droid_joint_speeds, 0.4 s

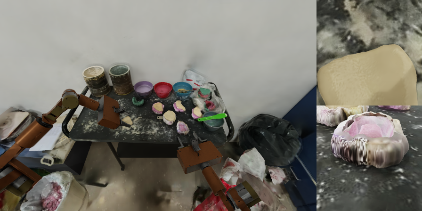R joints 121 -91 -106 -109 -26 36 29, 631 -125 17, 93 28 -22, 29 -96 0, 74. L joints 20 70 -63 -90 -60 78 25, 731 174 25, 15 -64 -75, -96 -26 3, 72. Base. Camera 294 -2 593, 69 2 -73, 1 -100 -2

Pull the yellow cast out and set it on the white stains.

[-0.06, 0.01, -0.02, -0.13, 0.01, 0.07, -0.04, 0.11, -0.04, -0.05, -0.03, -0.08, -0.05, 0.09, -0.06, 0.15, 0.000, 0.000, 0.000]
